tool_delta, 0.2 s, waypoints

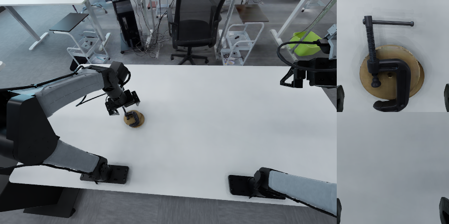R 387 302 271, 3 88 48, 100 1 -9, 98. L -225 531 337, 1 99 10, 89 -6 45, 98. Camera 620, -4 86 50, 100 4 0

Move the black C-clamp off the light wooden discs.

L499502502499499500500
